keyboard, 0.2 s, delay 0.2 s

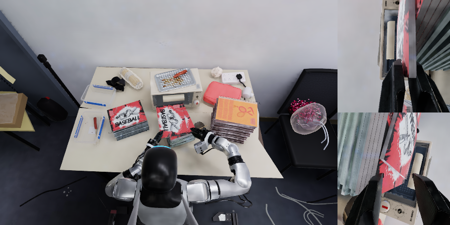R 111 882 416, -73 39 56, -30 -92 25, 31. L -50 908 421, 53 1 85, 0 100 -1, 5. Camera 1037, -1 86 52, 100 2 0

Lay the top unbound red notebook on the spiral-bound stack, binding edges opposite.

R> a17 f3 s16 i2 q4 j4 L> a18 r5 s11 e7 x5
